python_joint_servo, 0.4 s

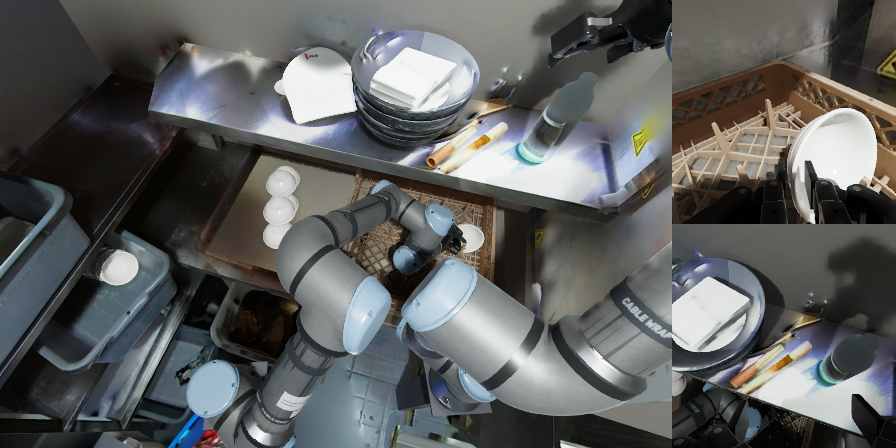R joints 44 -102 42 -53 -69 -43, 373 -356 746, 51 -1 -86, 2 -100 3, 87. L joints -136 -131 -79 -180 -85 -173, 444 -376 87, 54 -68 -50, -80 -59 -7, 20. Camera -86 38 1063, 51 -3 -86, -5 -100 0
right.servo_j([0.770, -1.779, 0.735, -0.926, -1.202, -0.754])
right.gripper.move(0.087)
left.servo_j([-2.373, -2.282, -1.387, -3.141, -1.492, -3.018])
left.gripper.move(0.020)

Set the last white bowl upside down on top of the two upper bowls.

right.gripper.move(0.088)
left.servo_j([-2.374, -2.300, -1.367, -3.143, -1.494, -3.019])
left.gripper.move(0.000)
